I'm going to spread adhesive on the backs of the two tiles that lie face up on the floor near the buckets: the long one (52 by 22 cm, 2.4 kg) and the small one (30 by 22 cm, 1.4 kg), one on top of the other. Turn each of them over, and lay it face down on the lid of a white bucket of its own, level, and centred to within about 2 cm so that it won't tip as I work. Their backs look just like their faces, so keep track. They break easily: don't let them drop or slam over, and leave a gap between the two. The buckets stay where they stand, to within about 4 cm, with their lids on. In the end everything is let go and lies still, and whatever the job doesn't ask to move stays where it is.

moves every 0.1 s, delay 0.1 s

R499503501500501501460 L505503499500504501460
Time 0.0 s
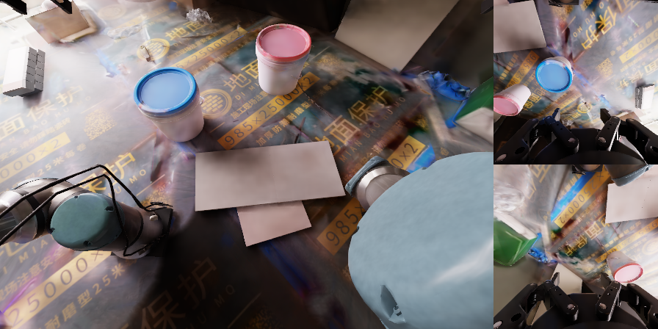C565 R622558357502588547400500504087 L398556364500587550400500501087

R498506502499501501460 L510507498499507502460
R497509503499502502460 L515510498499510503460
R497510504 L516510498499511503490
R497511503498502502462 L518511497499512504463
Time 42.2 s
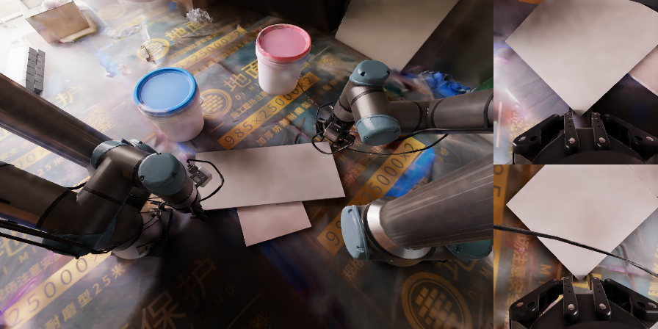C565 R571663346501600500423501564034 L454663284495600498577502437034

L500504502
L499504502
L499504502
L500504501
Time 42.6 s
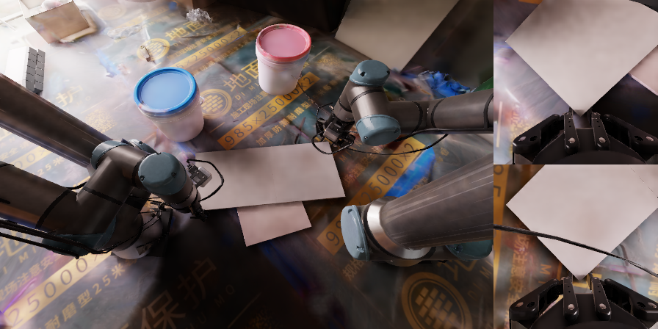C565 R571663346501600500423501564034 L454663284495600498577502437034

L499504502
L499504502
L500504501
L499504502
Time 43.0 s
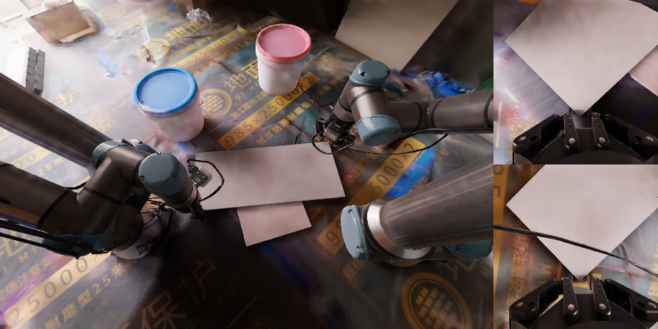C565 R571663346501600500423501564034 L454663284495600498577502437034

L499504502
L499504502
L499504502
L499504502
L499504502
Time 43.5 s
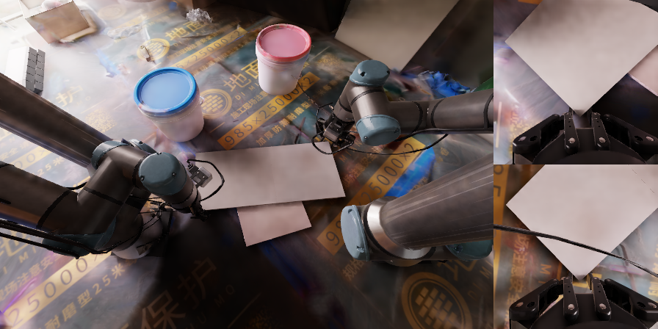C565 R571663346501600500423501564034 L454663284495600498577502437034

L499504502
L499504502
L498504502
L499504501
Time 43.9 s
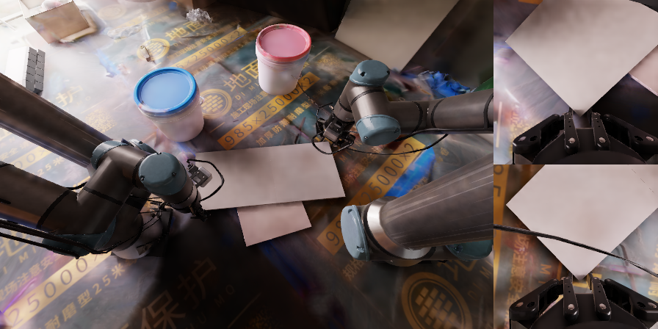C565 R571663346501600500423501564034 L454663284495600498577502437034

L499504502
L499504502
L500504501
L499504502
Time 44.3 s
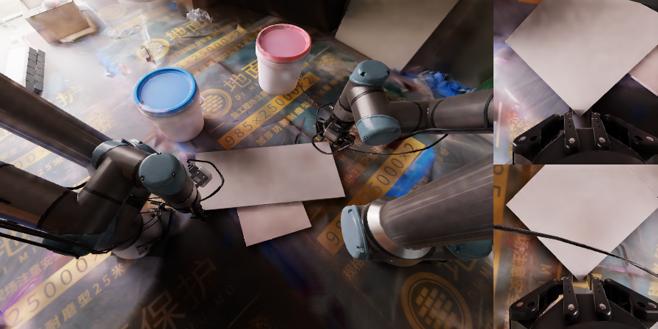C565 R571663346501600500423501564034 L454663284495600498577502437034

L500504501
L499504501
L499504501
L500504501
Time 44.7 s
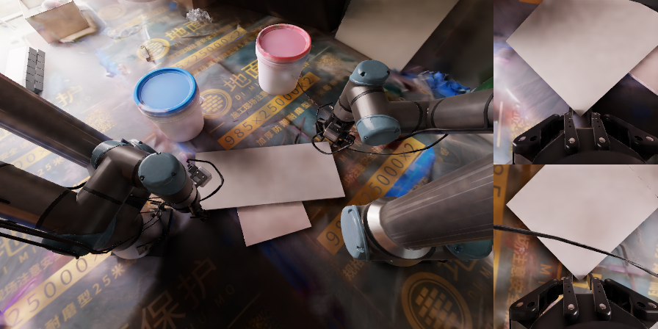C565 R571663346501600500423501564034 L454663284495600498577503437034

L499504501
L499504502
R500498500 L500502501
R500496500 L499499502
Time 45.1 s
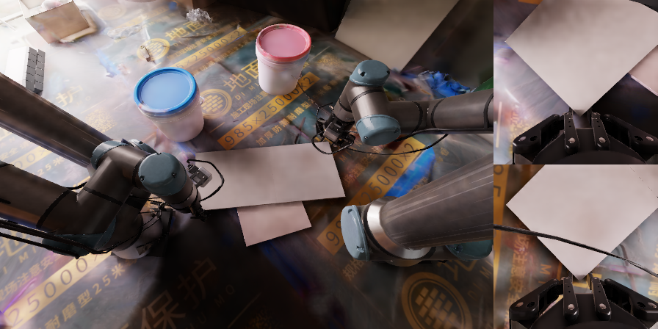C565 R571663346501600500423501564034 L454663284495600498577502437034

R500500500 L500500500500500500500
L500500500
hold
hold
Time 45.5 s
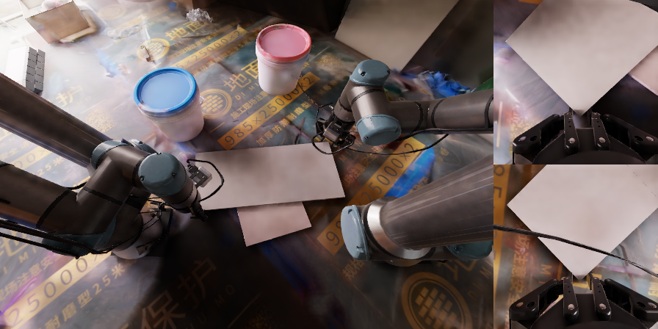C565 R571662346501600500423501564034 L454663284495600498577503437034

hold
hold
hold
hold
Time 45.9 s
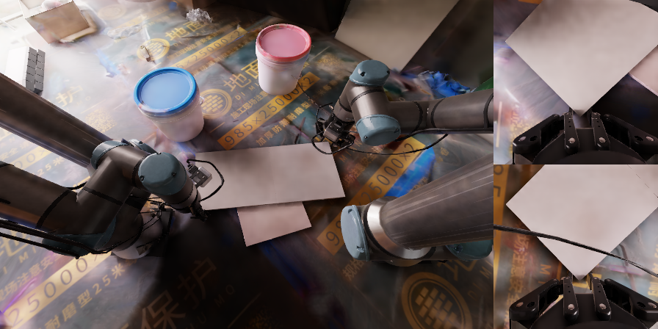C565 R571663346501600500423501564034 L454663284495600498577502437034

hold
R500497499 L500497500
R500495499 L500495500
R500494499500500500507 L500494500500500500506
R500493500500500500507 L501492500500500500506
R500495500500500500507 L502493500500500500506
R500496500500500500507 L501495500500500500506
